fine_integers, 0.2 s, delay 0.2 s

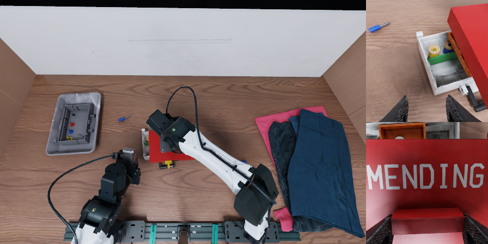R 308 44 151, 26 5 -96, 10 -99 -2, 56. L 244 200 148, 80 -10 -59, -13 -99 -2, 32. Camera 41 18 876, 45 -1 -89, 0 -100 1
30816,4397,15140,-30745,-1555,-4179,5605,24392,20049,14787,27582,-1989,13983,3204

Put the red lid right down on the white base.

34220,8301,14761,-30395,-2035,-4434,4160,24392,20058,14787,27594,-1975,13982,3238
